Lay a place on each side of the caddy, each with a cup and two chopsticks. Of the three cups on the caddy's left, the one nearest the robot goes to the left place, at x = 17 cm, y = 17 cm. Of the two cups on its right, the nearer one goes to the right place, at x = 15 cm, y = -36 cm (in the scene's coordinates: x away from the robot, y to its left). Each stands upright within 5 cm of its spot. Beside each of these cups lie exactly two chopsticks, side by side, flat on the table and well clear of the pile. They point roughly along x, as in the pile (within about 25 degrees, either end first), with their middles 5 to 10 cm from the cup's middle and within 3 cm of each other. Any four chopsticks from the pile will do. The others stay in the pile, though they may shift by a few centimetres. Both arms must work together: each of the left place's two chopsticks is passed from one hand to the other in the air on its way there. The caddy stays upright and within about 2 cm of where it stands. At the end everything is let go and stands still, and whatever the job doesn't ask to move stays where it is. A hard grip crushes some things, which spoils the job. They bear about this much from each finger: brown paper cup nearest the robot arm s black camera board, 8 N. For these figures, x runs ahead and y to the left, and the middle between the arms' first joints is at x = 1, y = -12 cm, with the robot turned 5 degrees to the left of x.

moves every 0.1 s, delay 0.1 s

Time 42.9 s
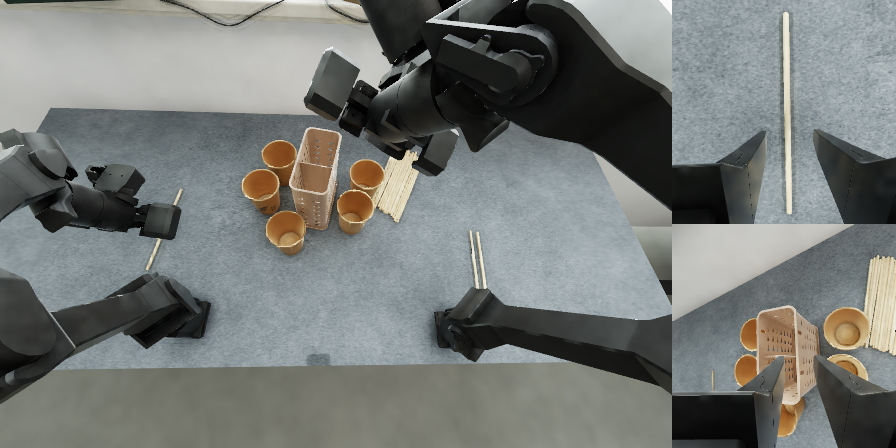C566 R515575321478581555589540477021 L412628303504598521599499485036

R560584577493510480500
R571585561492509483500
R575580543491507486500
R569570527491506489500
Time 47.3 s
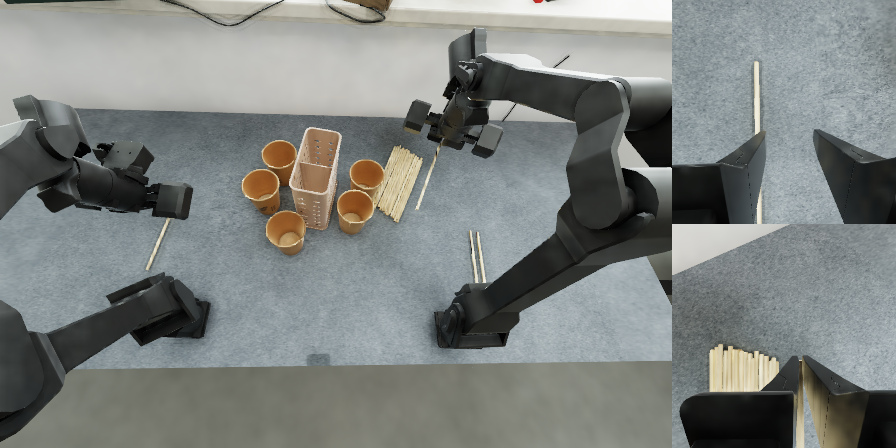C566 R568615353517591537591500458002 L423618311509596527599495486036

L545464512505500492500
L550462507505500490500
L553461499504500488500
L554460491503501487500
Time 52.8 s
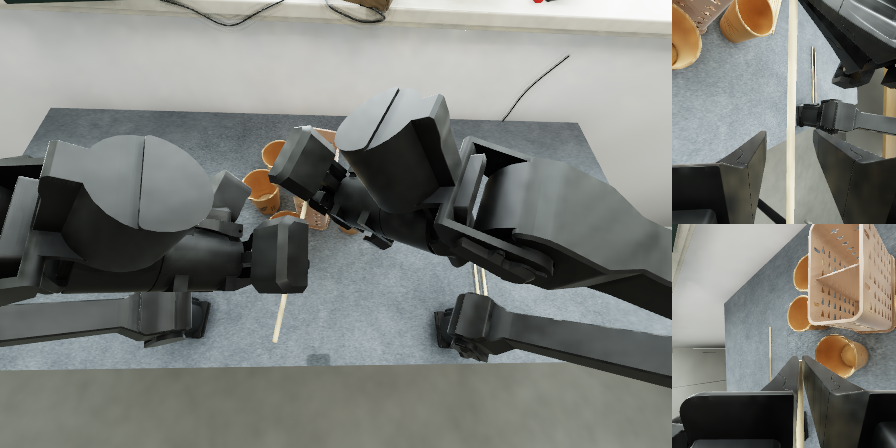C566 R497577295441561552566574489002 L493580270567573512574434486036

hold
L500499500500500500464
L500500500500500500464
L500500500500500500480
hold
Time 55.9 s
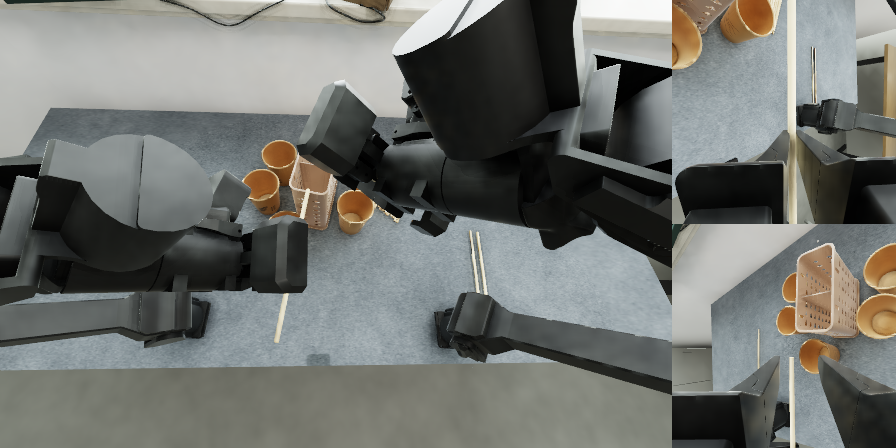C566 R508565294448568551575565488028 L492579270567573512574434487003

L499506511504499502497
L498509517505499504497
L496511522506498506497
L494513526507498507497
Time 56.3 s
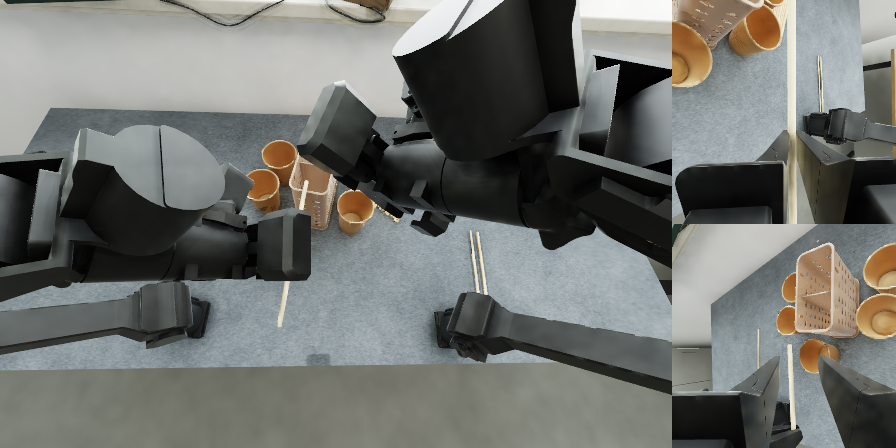C566 R508565294448568551575565488028 L492582275564575517577438484003

L491516530507497508497
L487519534507497510497
L483521536507497511497
L478522537507497512497
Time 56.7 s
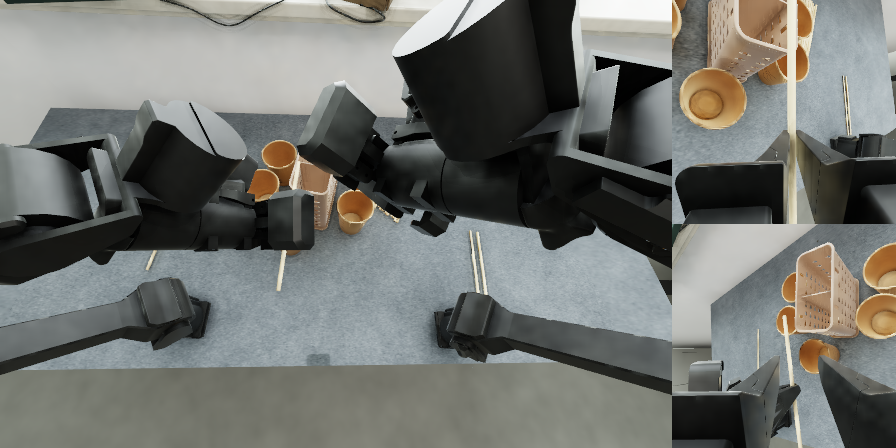C566 R508565294448568551575565488028 L488589287554580527584449482003

L473523537506497513497
L468524536505498513497
L463525534503498513497
L459526529501498514497
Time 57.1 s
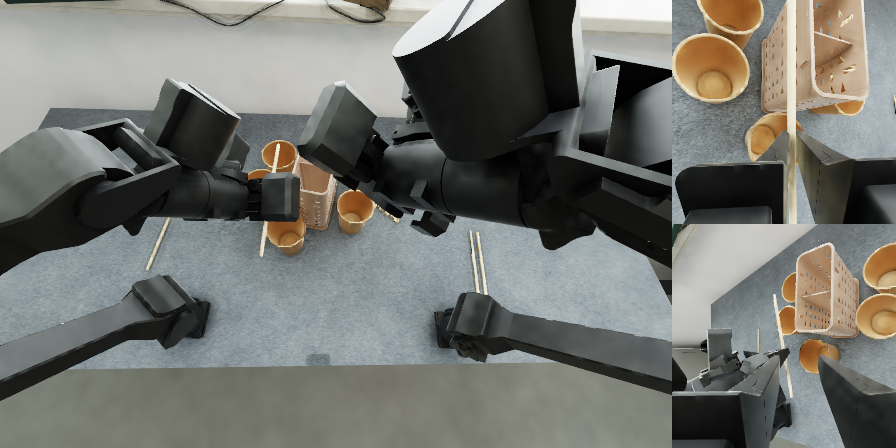C566 R508565294448568551575565488028 L476599302538586535593467482003

L455527525500498513497
L452527520499499512497
L450526515498499511497
L450525509497500511497
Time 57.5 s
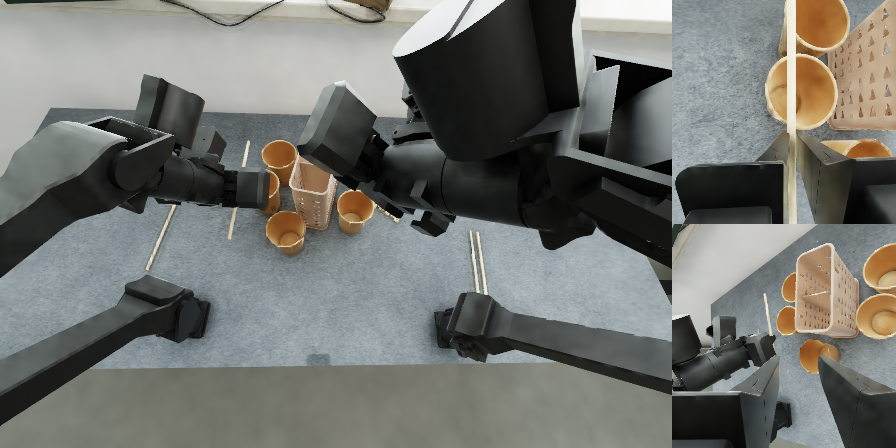C566 R508565294448568551575565488028 L461609311523591536597481484003

L451525503496500510497
L453524498496500508497
L456523494496500506497
L460521490495500505497
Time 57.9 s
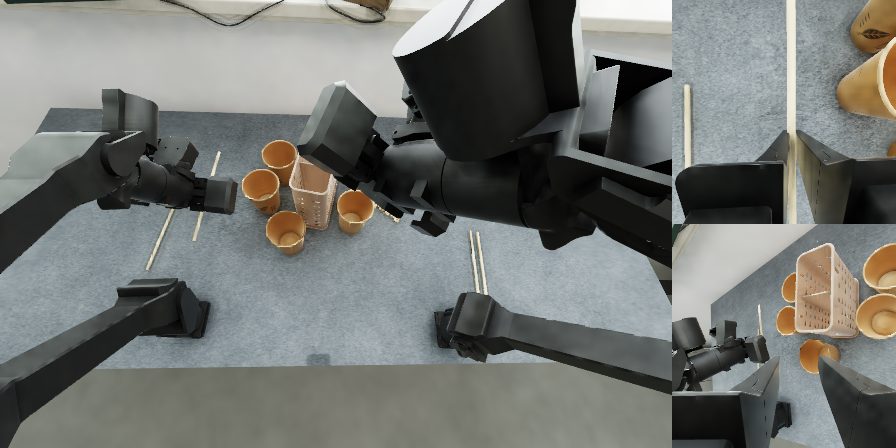C566 R508565294448568551575565488028 L439620313510595530599495485003

L464519487495500504497
L468517486496500503497
L473516485497500502497
L477513486497500501497
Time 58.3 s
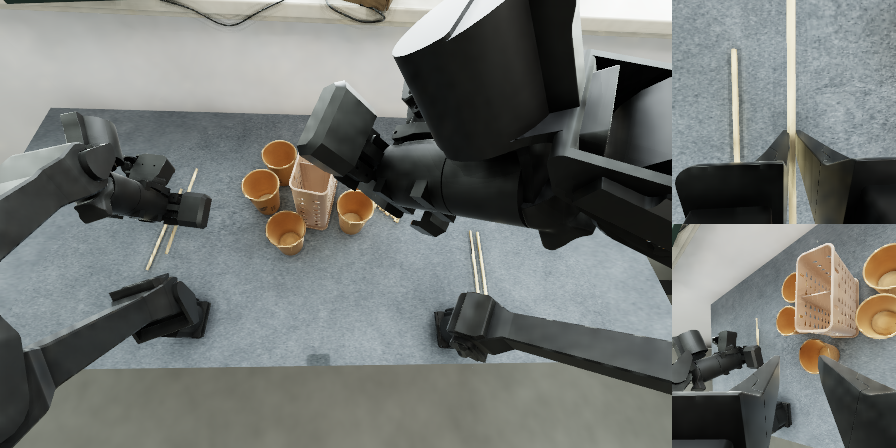C566 R508565294448568551575565488028 L424627308505597525599499486003

L482511487
L487508489499500501497
L491506492
L494504495499501500497
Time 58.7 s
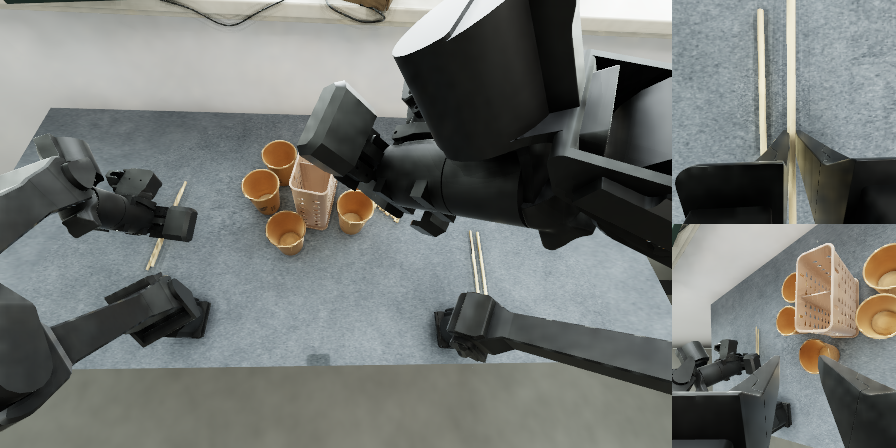C566 R508565294448568551575565488028 L418631303504597522599499485003

L497502498
hold
hold
hold
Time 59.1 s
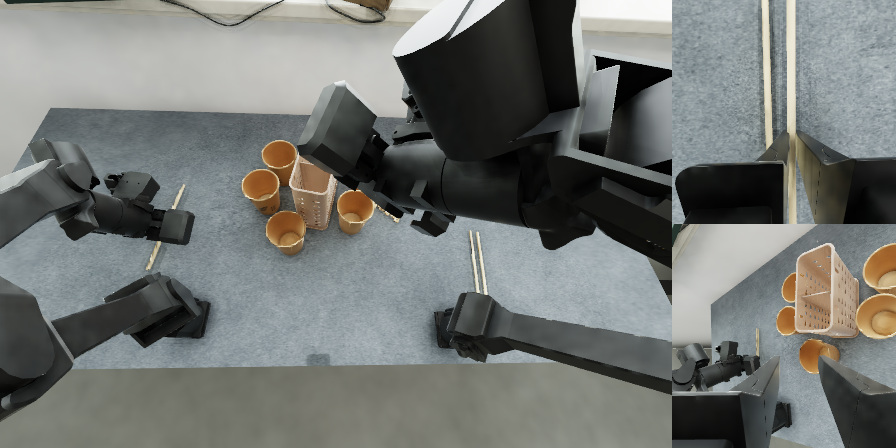C566 R508565294448568551575565488028 L417632302504598521599499485003

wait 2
L500503501
L500507501
L501509499
L500508499
L500505499500500500514
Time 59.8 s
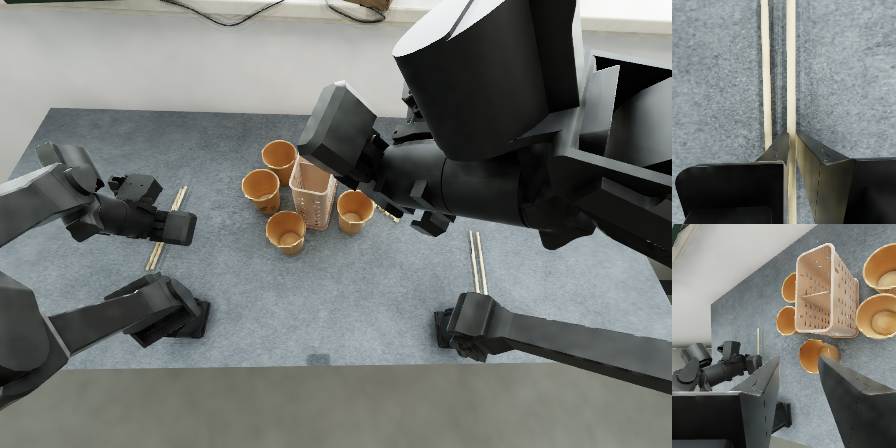C566 R508565294448568551575565488028 L417634303504598522599499485003

L500502500500500500507
L501501500499500500505
L500500500500500500494
hold
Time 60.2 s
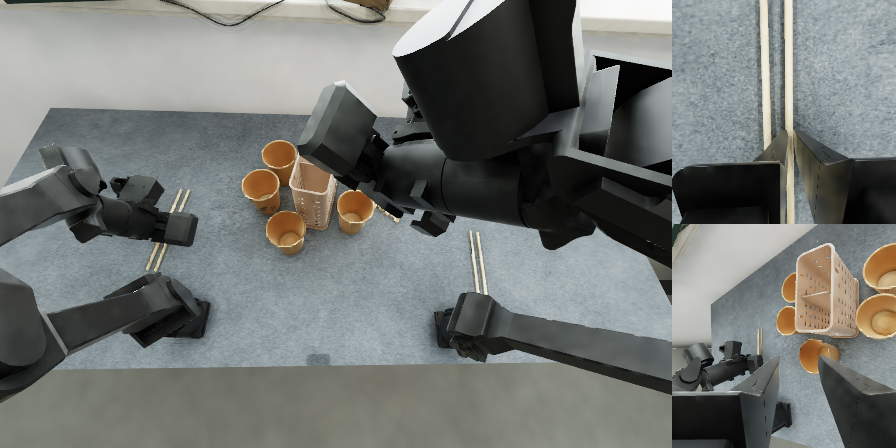C566 R508565294448568551575565488028 L417635303505598521599499485007

hold
hold
hold
L500490500
L500481500
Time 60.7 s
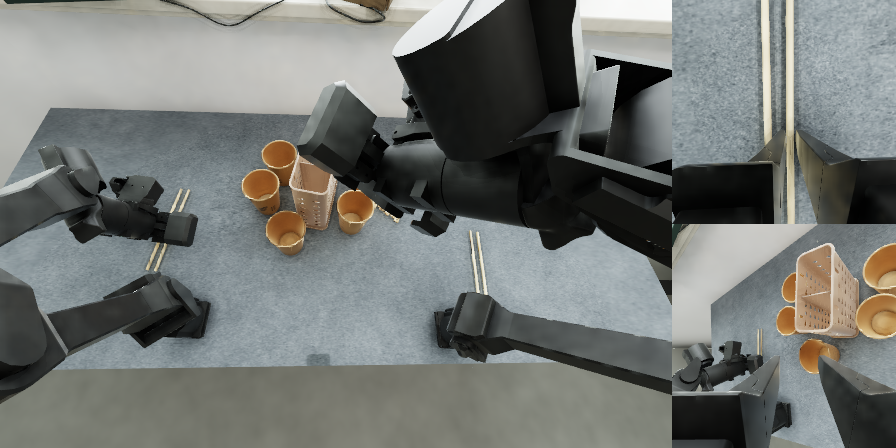C566 R508565294448568551575565488028 L417635303504597522599499485009

L499467501500499500540
L501460499499499500540
L500455500500500501540
L500456499500500500540
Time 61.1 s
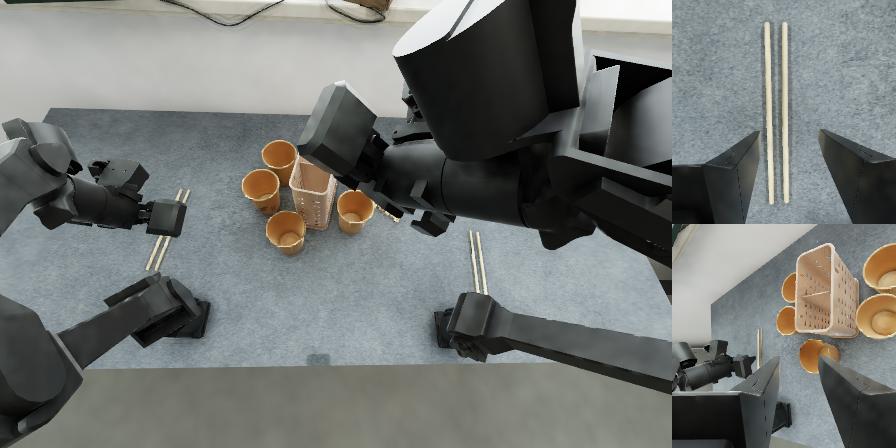C566 R508565294448568551575565488028 L417622303504598521599499485051

L500464500500500500527
L500472500500500500509
L500486500
L499495500
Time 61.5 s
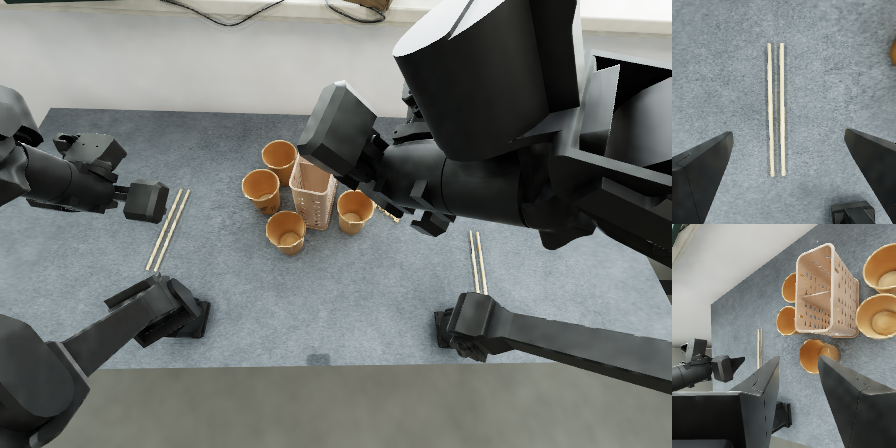C566 R508565294448568551575565488028 L417608303504598521599499485086

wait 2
R500502501500500499500
R499505501501498497500
R498509503502495494500
R499515505504492490500
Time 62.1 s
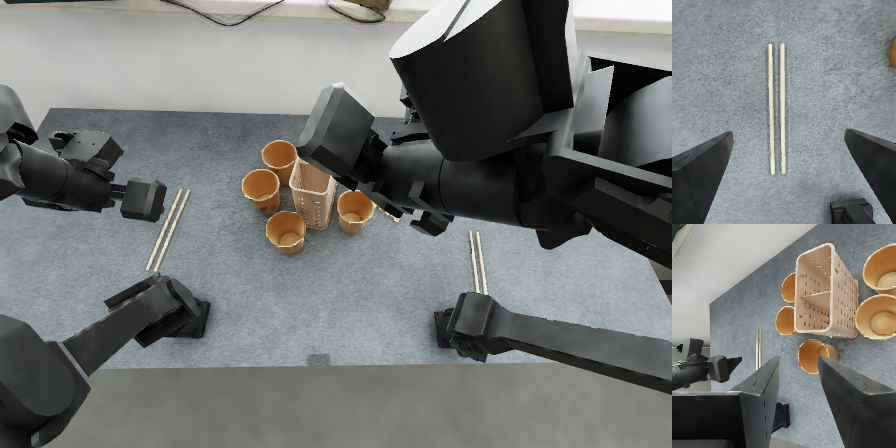C566 R508566294449569551576564490028 L417608303504598521599499485086

R499519505505490488500
R499522506506489486500
R499525506506487485500
R499527507507485483500
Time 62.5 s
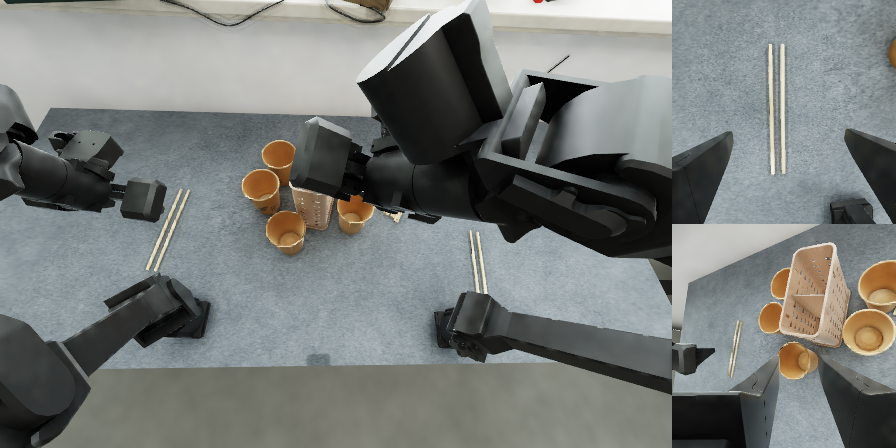C566 R507573296454574549586550506028 L417608303504598521599499485086

R501529507507483482500
R502531506506482481500
R504532506505482481500
R504532504505481482500
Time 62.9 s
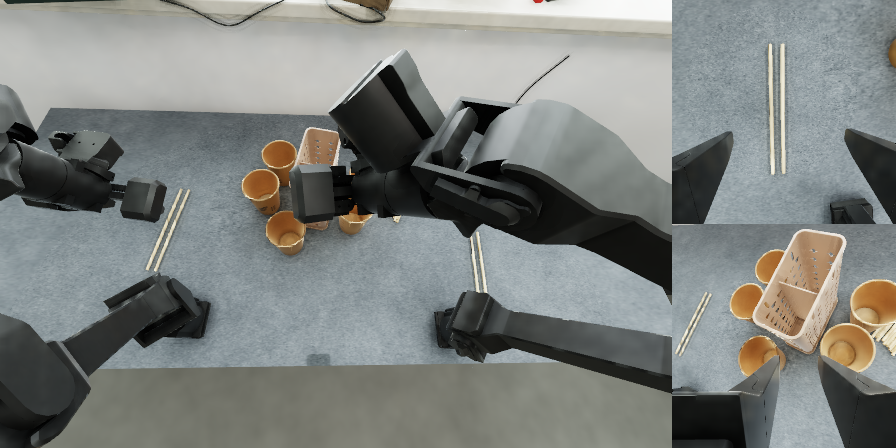C566 R508584300462580545592526530028 L417608303504598521599499485086

R505531504505481483500
R506530504504481483500
R507528503503481484500
R507526502502483486500
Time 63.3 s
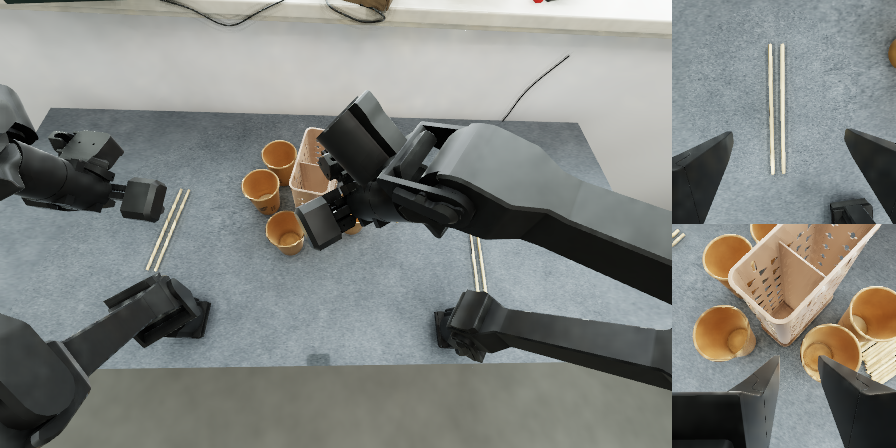C566 R511595302470586541583503555028 L417608303504598521599499485086

R506524500501485488500
R506520500501487489500
R505516500501489491500
R504512500500491494500
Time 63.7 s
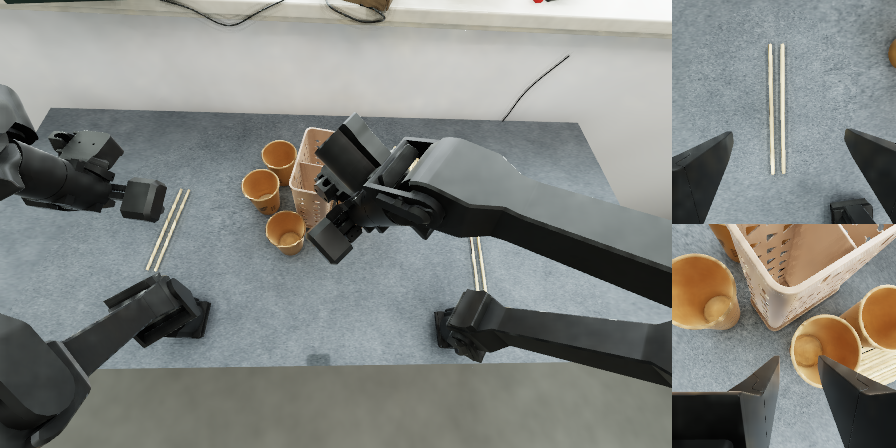C566 R513603303476590536570490571028 L417608303504598521599499485086

R503507500500495496500
R502503500
hold
hold
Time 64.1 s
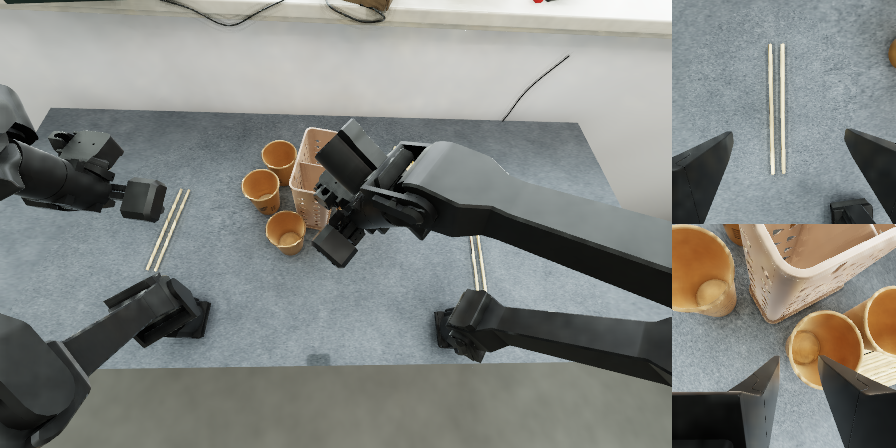C566 R514605303478591535564486575028 L417608303504598521599499485086

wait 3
R498506501
R496511502
R497510502
R497509502
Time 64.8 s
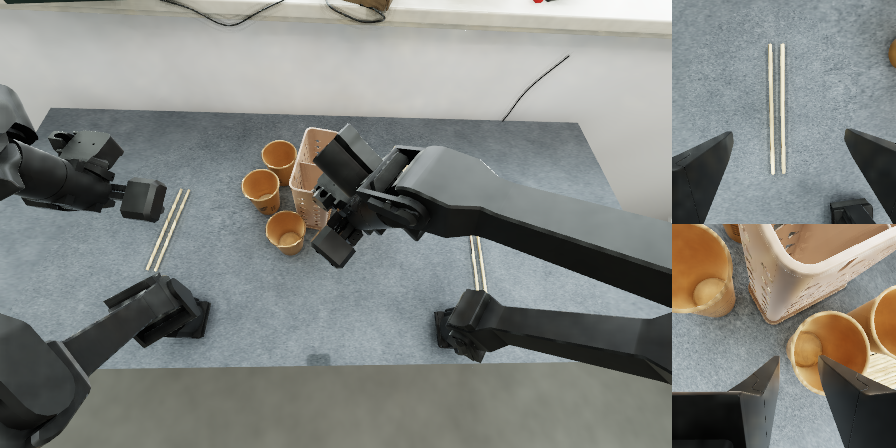C566 R513608304478591535564486576028 L417608303504598521599499485086

R497509503
R497511503
R497510504
R498507502
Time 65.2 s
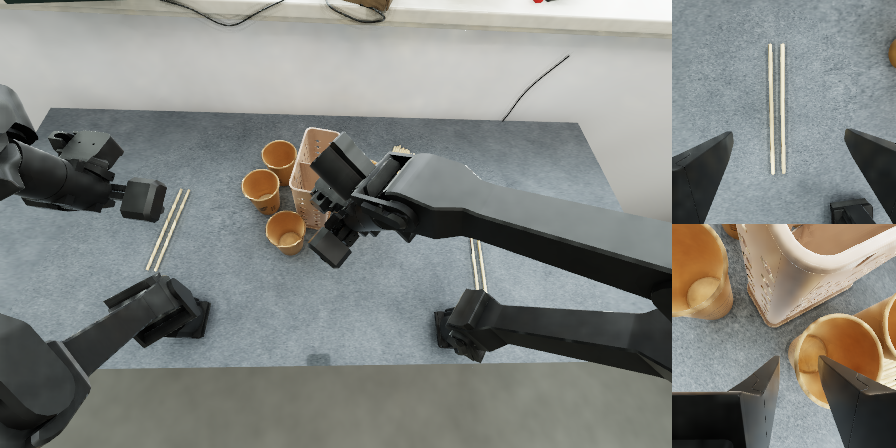C566 R512612305478591535564486575028 L417608303504598521599499485086

R499506502500500500494
R499507503500500500494
R498507503
R499504501500500500482
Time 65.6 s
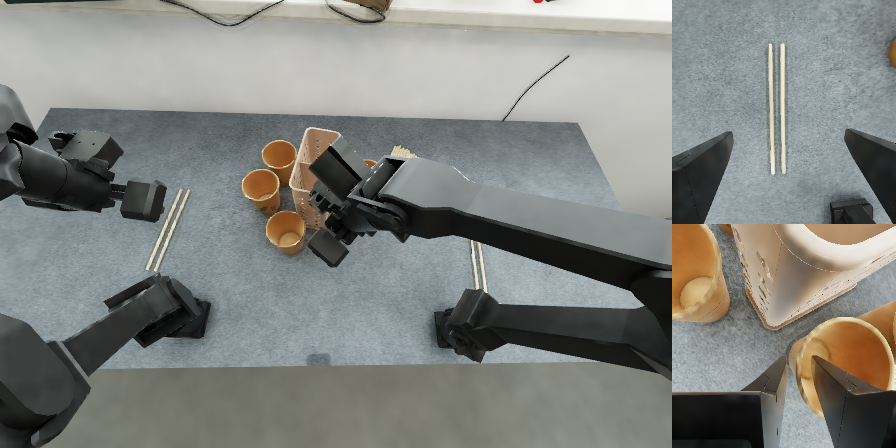C566 R511615306478591535565486575021 L417608303504598521599499485086

R500501500500500500477
R500500500500500500492
hold
hold
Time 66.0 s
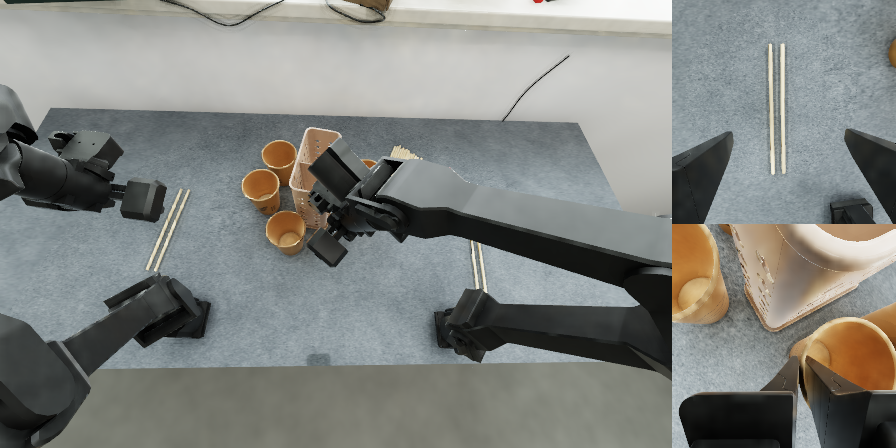C566 R511615306478591535564486575002 L417608303504598521599499485086

hold
R501494499
R503487497
R503484497
R503484497
R502490498
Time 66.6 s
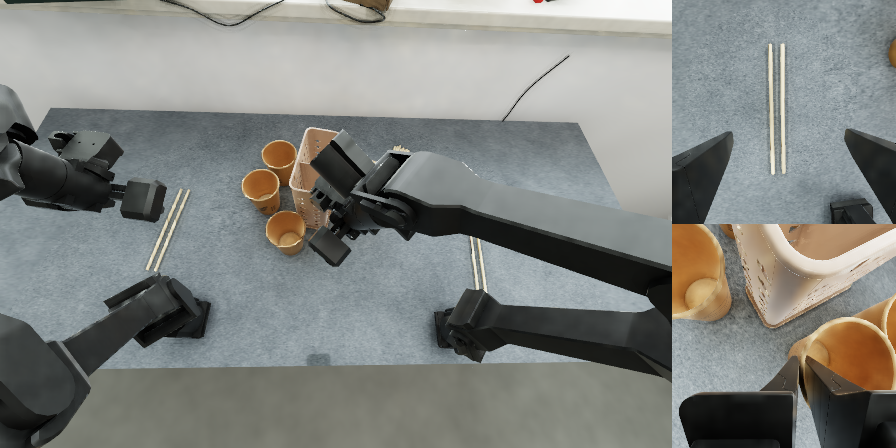C566 R512611305478591535564486575002 L417608303504598521599499485086

R501496499
hold
hold
R504499500500501501498
R516496498500505501498
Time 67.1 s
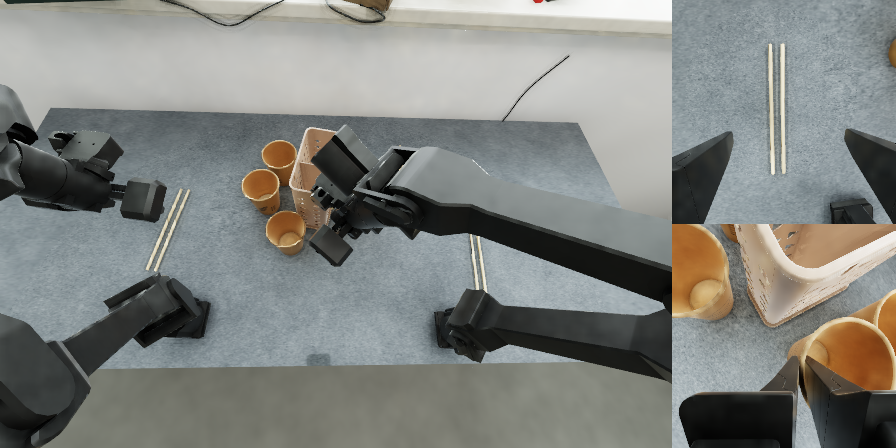C566 R513609305478591535564486575002 L417608303504598521599499485086

R533495494499511500498
R547495489499516499498
R555497485500519499498
R559501480500521500498
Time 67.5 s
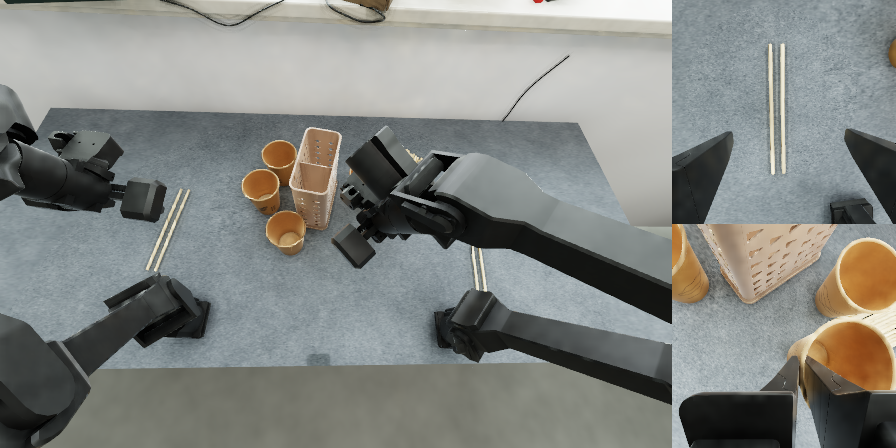C566 R526607301484591538576487564002 L417608303504598521599499485086

R559505476500523500498
R555508474500522500498
R548511474500520500498
R539512477500517500498
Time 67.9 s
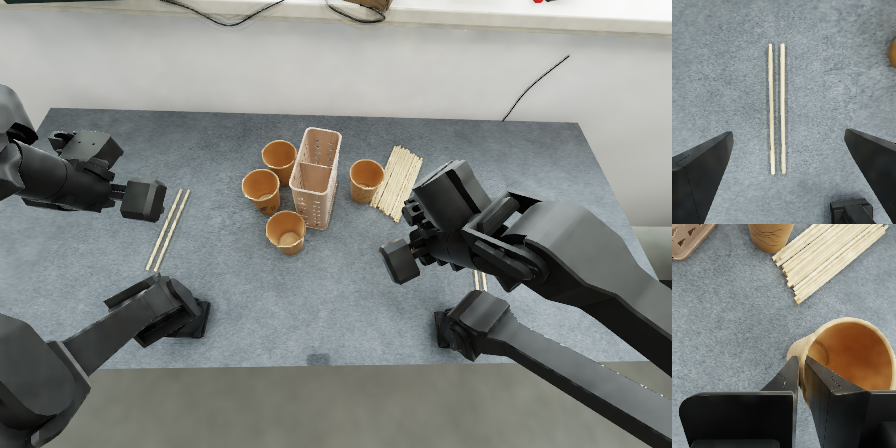C566 R549608291496591542592487538002 L417608303504598521599499485086

R528510482500513499498
R517507489500509500498
R507503495500503500498
R502501499
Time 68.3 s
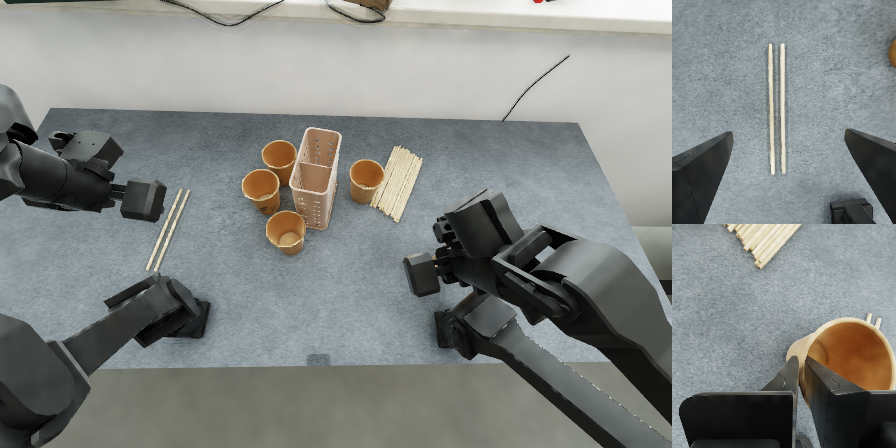C566 R558611284502590543597487522002 L417608303504598521599499485086

hold
hold
hold
R499504500
R499508499
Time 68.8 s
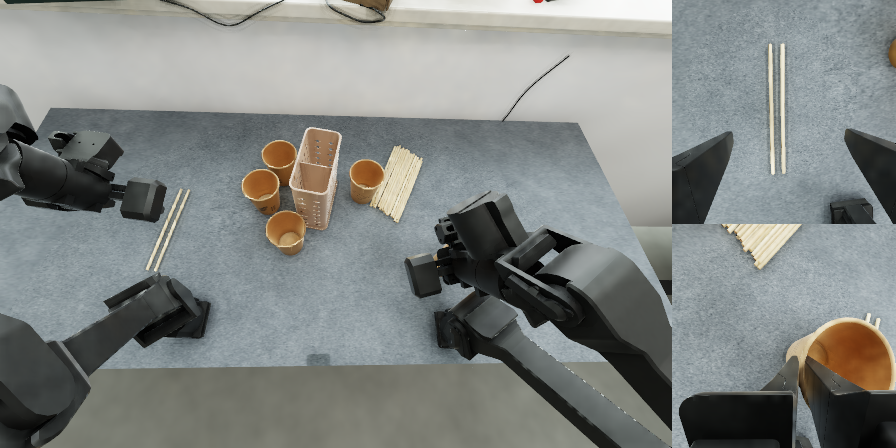C566 R558611284502590543597487522002 L417608303504598521599499485086

R499510499
R499510499
R499506499501500500526
R500502499500501500526
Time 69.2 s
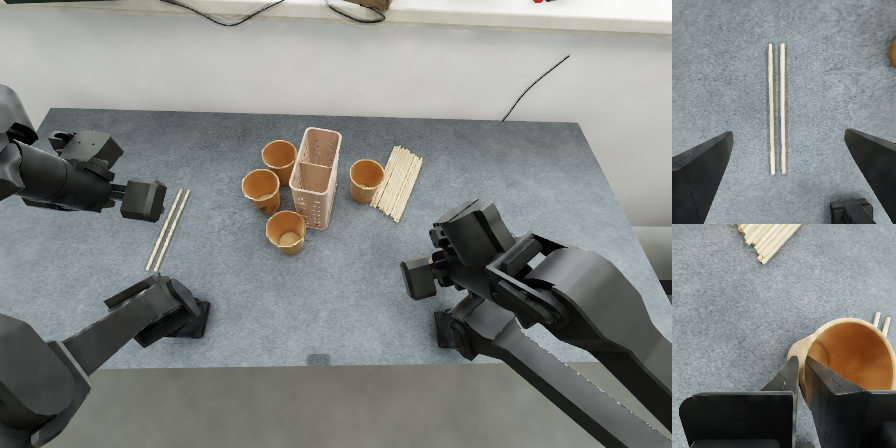C566 R558615284501590544597488523005 L417608303504598521599499485086

R501501499500500499521
hold
hold
hold
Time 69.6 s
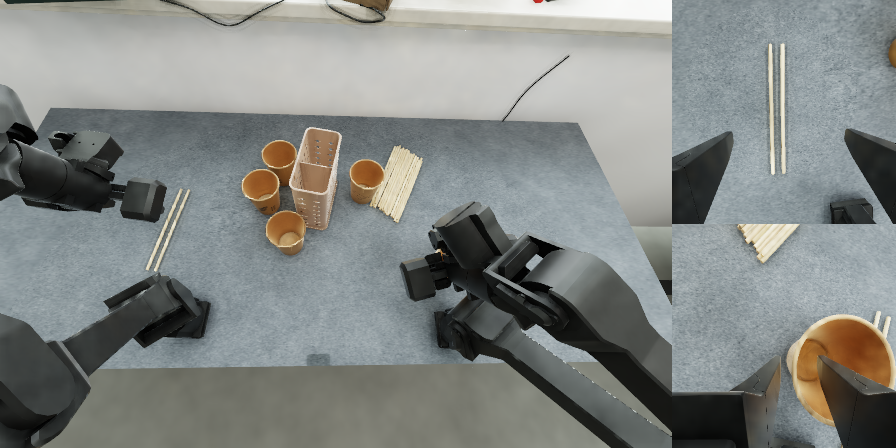C566 R558615284502590544597487523027 L417608303504598521599499485086

hold
hold
R500491500
R500481500
R500469500500500500540
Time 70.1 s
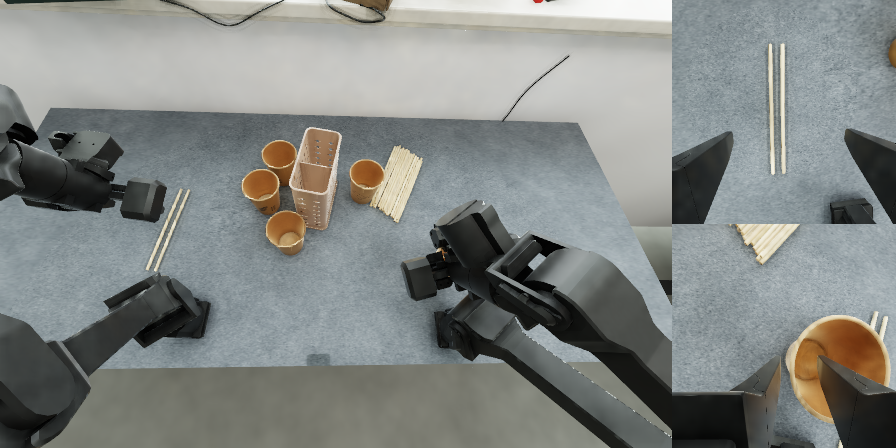C566 R558613284502590544597487522027 L417608303504598521599499485086

R500463500500500500540
R500467500500501500540
R500473500500500500524
R500486500500500500509
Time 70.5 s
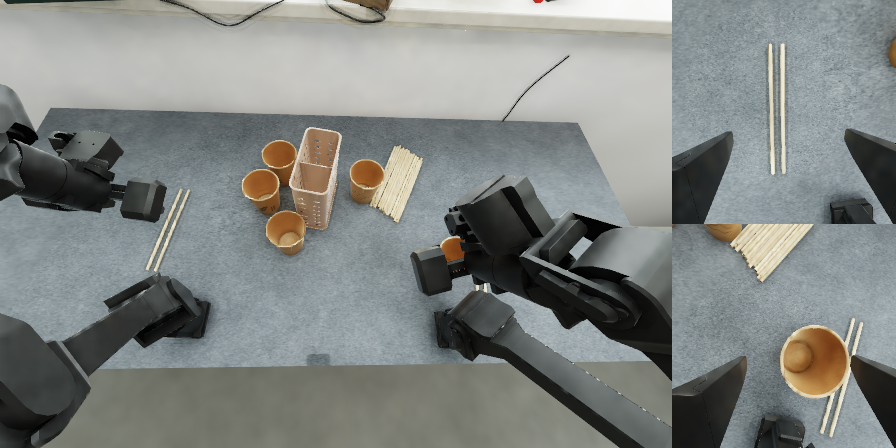C566 R558600283502590544597487522081 L417608303504598521599499485086

R500495501
hold
hold
hold
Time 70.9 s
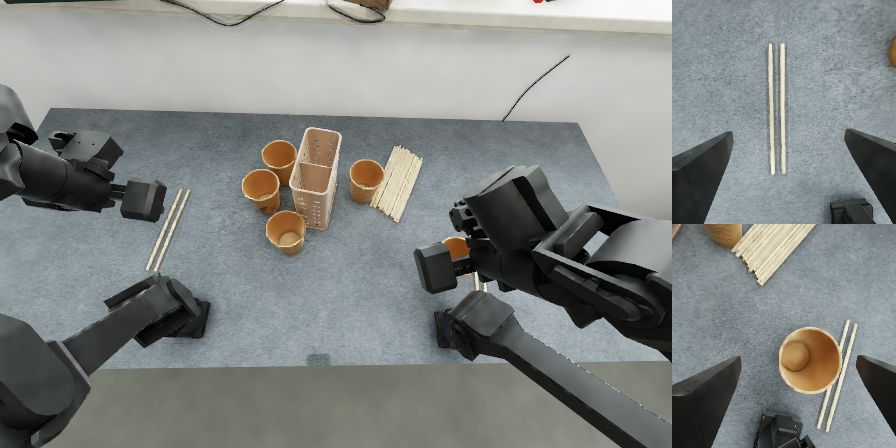C566 R558598284502590544597487522086 L417608303504598521599499485086

hold
L502500501
L505500504500502500500
L511501506500504500500
L516501509500505501500
